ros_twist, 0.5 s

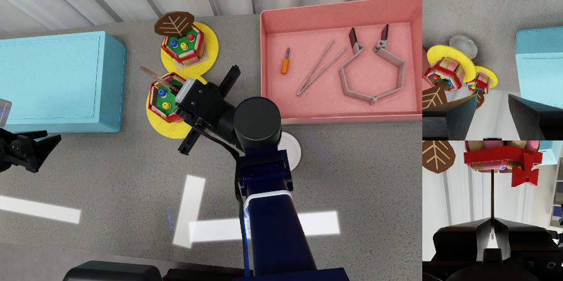R 478 -37 229, 53 84 -10, -84 54 0, 4. L 389 196 253, 45 -32 -83, 23 94 -24, 39. Camera 322 -210 726, 13 21 -97, 3 -98 -21

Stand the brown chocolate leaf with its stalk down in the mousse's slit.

right_twist: {linear: {x: 0.000, y: 0.001, z: -0.027}, angular: {x: 0.00, y: 0.00, z: 0.00}}
right_gripper: {position: 0.000}
left_twist: {linear: {x: 0.000, y: 0.000, z: 0.000}, angular: {x: 0.00, y: 0.00, z: 0.00}}
left_gripper: {position: 0.040}
